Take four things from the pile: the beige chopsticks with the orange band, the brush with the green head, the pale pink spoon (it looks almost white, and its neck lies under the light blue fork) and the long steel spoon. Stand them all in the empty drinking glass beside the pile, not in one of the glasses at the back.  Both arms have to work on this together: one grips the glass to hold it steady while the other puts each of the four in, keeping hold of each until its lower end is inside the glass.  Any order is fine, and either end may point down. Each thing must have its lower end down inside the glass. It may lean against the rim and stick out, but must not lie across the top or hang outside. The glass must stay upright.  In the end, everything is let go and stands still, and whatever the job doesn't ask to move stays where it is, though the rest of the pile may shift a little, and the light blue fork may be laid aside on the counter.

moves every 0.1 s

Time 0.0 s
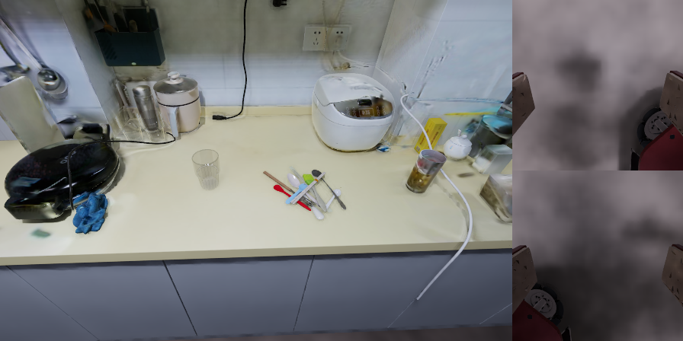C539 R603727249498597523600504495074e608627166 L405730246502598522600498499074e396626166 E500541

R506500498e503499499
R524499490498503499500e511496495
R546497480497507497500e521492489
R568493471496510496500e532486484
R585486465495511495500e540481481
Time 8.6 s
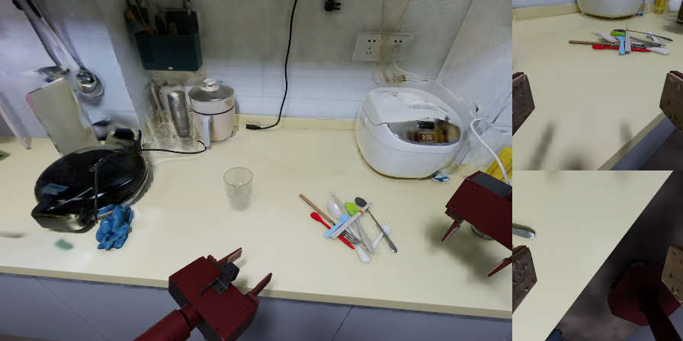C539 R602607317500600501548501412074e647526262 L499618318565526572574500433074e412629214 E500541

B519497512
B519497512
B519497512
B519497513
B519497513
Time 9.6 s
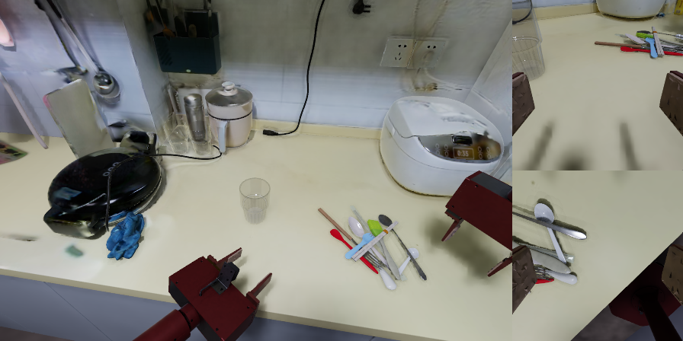C539 R603605316500600501548501412074e649524262 L501616317564526572574500433074e413628213 E500541

B518498512
B518498512
B518498512
B519498512
B519498512
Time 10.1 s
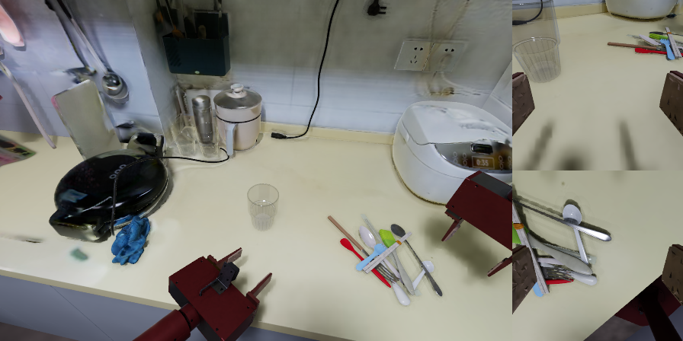C539 R602607318500600501549501413074e648527264 L499619318564526572575500434074e413630214 E500541

B519498513
B519498513
B519498512
B519498512
B519498512
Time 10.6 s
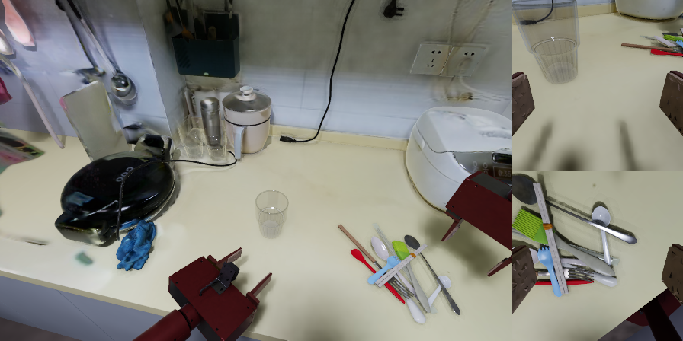C539 R602606316500600501547501412074e647525262 L500617318565526571574500433074e411629215 E500541

B519498513
B519498513
B519498513
B514499509
B510500505
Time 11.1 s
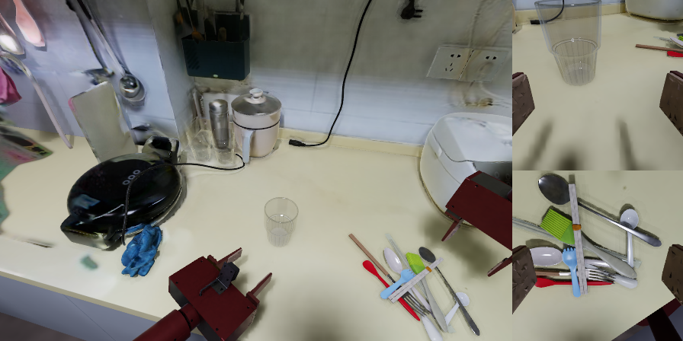C540 R601607314500600501547501412074e646526259 L498618316565526571574500433074e410630213 E500541

B505500503
hold
hold
hold
hold
R505511508500500500481 L504505510
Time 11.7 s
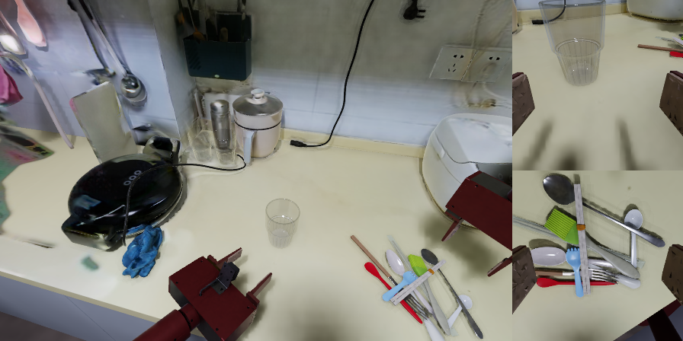C539 R601606316500600501547501412068e646525261 L499617318565526571574500433074e411628215 E500541

R510523517499499500481 L508510519
R512531521499499500472 L509511523
R512534522500499500476 L510512524e499494523
R508532514500499500487 L510511525e499493525
R503529506499500500492 L510511525
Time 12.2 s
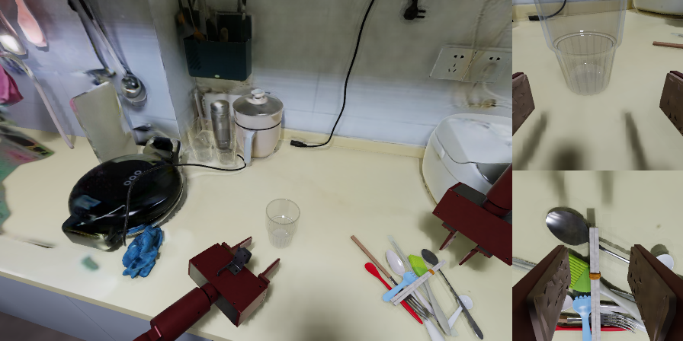C539 R607622325500600500549500413032e643534265 L504623330565526572574501433074e412625224 E500541

R501515502 L510511523
R500504500 L509510522
L505505513
L501499502e497498505
L500499500e496499503
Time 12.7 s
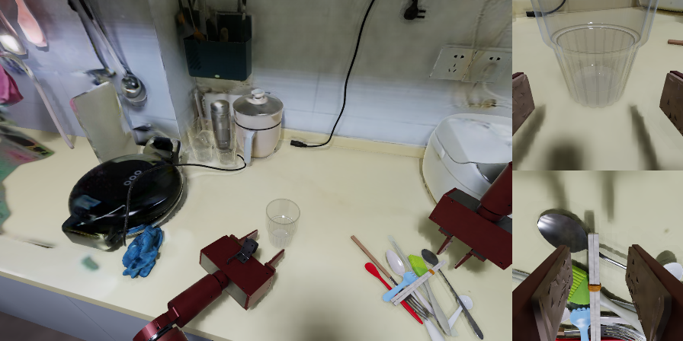C539 R608625325501600499549499413030e643536266 L507627337565526571574500433074e415623230 E500541

hold
hold
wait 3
R499509501 L506504507
R498519502501500500500 L511508514
R498519501 L513507515
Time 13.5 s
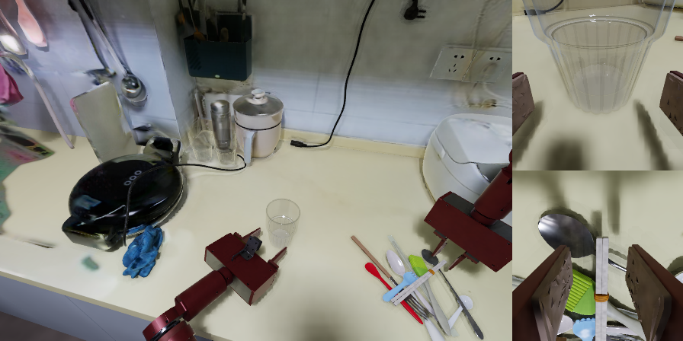C539 R607629326500600500549500413030e642538266 L510629340565526571574501433074e417621233 E500541

R500514500 L514505515e508490517
R500509500 L514504515e508489518
R500505500 L513504515
L509501510
L504499504
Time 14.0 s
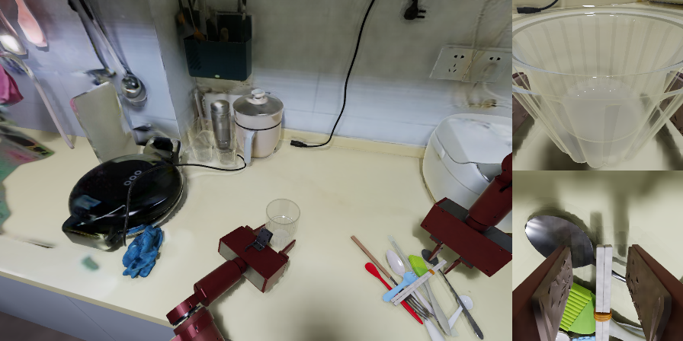C539 R607633326500600500549500413030e642540267 L516632347565526571574501433074e422617239 E500541

R500500500500500500471 L502500502500501500476
R500500500500500500471 L501500501500501500476
R500500500501500500494 L500499500500500500486
R500500500500500500494 L499499500500500500486
R500500500500500500494 L500500500500500500486
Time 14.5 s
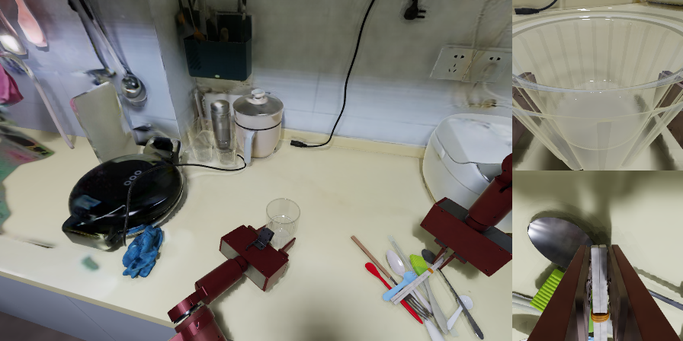C539 R607633326500600501549501413008e642539267 L516631347565526571573501432066e422616240 E500541

R500488500 L500500500
R500477500 L500501500
R500474501
R500474500
R500484500
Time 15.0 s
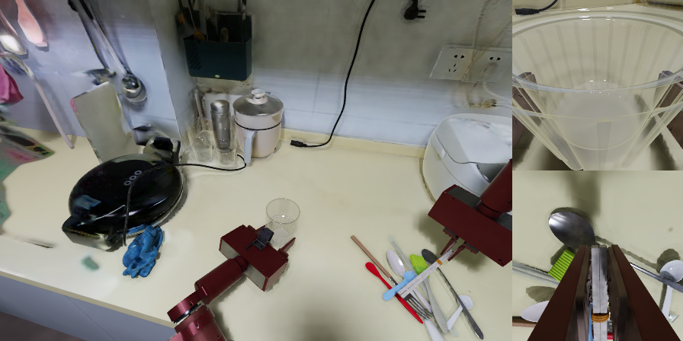C539 R607622326500600501550501413007e642534266 L516631347565526571573501432066e422616240 E500541

R500497500
hold
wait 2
R489489509506496498494
R479479519511491497494
R467468526516487496494
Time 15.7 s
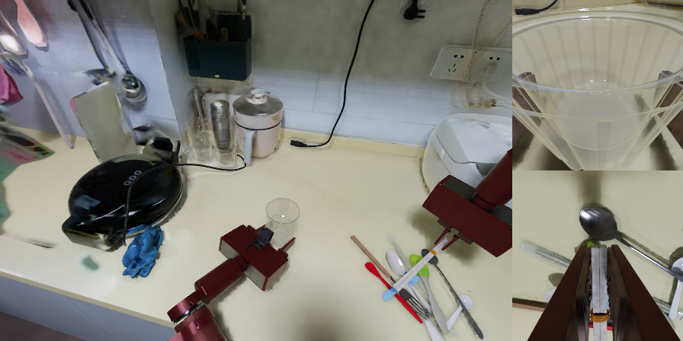C539 R601616331503599512557508418007e640530266 L516631347565526571573501432066e422616240 E500541

R461462529520485494494
R457459528522484494494
R456458526521484494494
R455458522521484494494
R455459519522484494494
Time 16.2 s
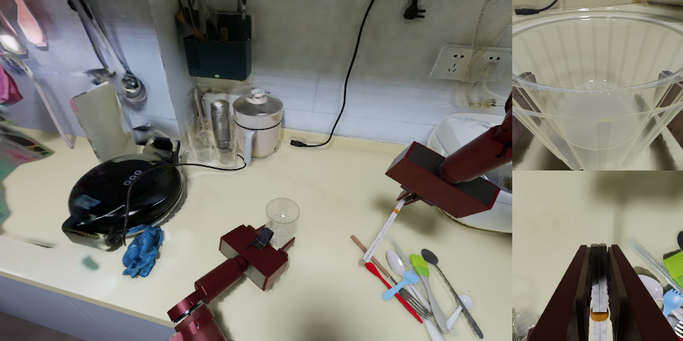C539 R578594345505586551579528446007e631518268 L516631347565526571573501432066e422616240 E500541

R454460516522484494494
R454460514521484493494
R454462510521484493494
R454463508522483494494
R454465504522483494494
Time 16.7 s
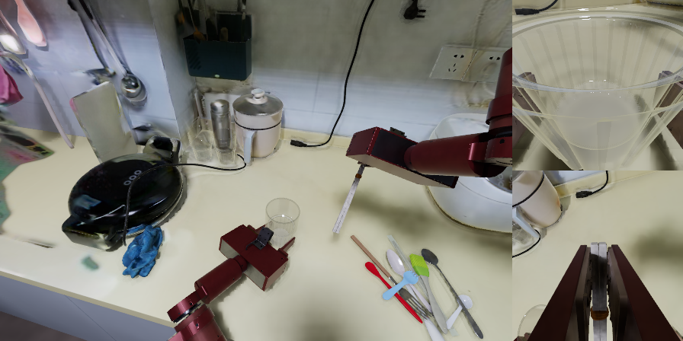C539 R553573351493558581594531485007e621509268 L516631347565526571573501432066e422616240 E500541

R455468502521484494494
R456474503519485494494
R457481502518486495494
R458488504517488495494
R458492505516488495494
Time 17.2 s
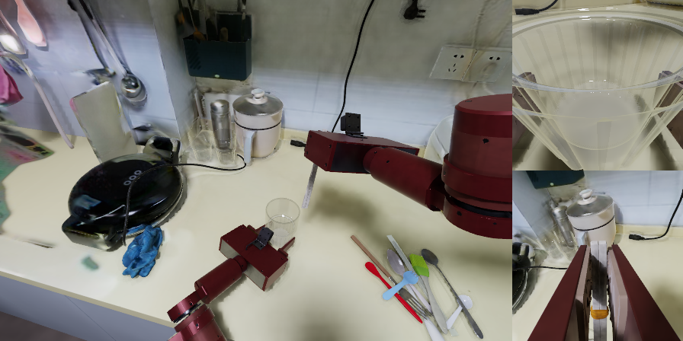C539 R529562353475529592596520520007e611510272 L516631347565526571573501432066e422616240 E500541

R464507503512490496494
R471521503510492497494
R485531501506496498494
R496537500
R499539500
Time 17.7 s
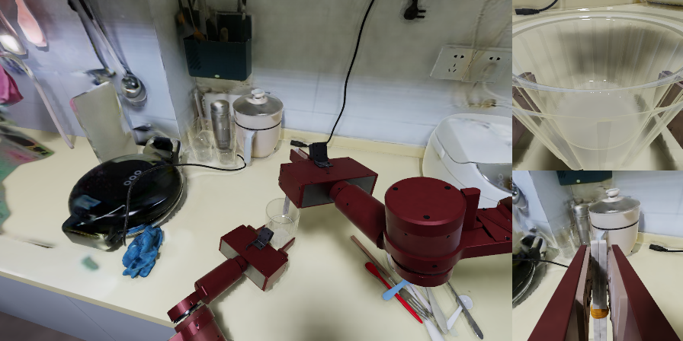C539 R520576354467519592594513531007e605524278 L516631347565526571573501432066e422616240 E500541

R499538499
R499531499
R500525499
R500521500
R500520500
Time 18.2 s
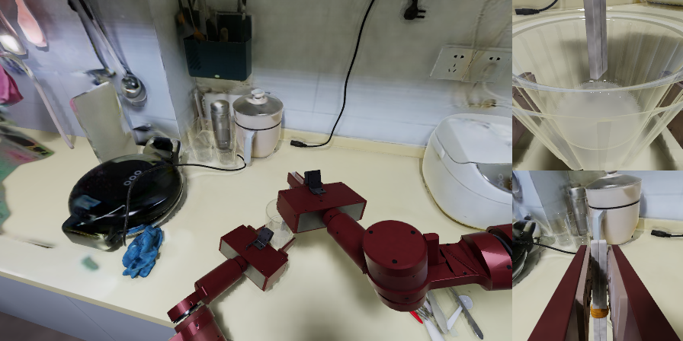C539 R519590354467520592594513531007e603536280 L516631347565526571573501432066e422616240 E500541

R500511499
R499502499
hold
hold
R500500500500500500514
R500500500500500500514
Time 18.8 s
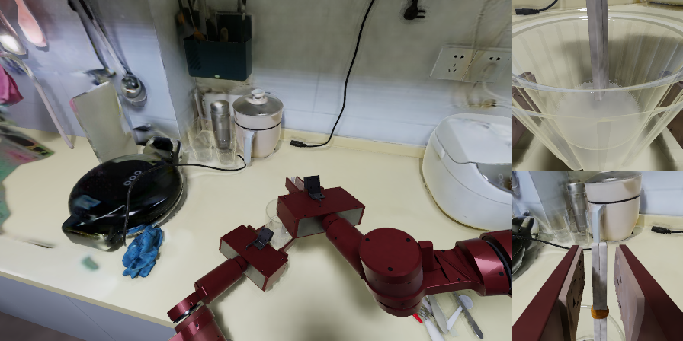C539 R520592354467520592594512531019e603538280 L516631347565526571573501432066e422616240 E500541

hold
hold
hold
hold
R506495486
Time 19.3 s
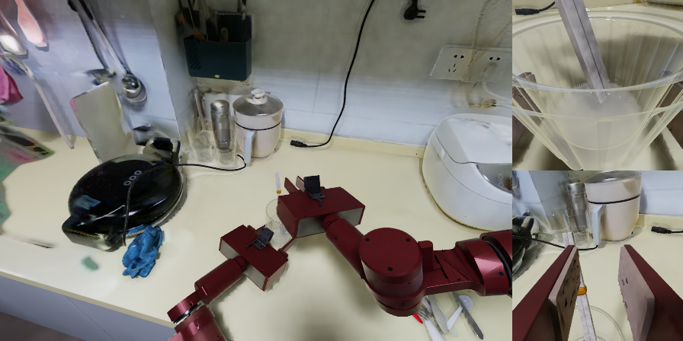C539 R520592353467520592594512531021e604536280 L516631347565526571573501432066e422616240 E500541

R512489472499500500500
R528497471491501498500
R542506474484502496500
R551515479479502494500
R558520483475503493500
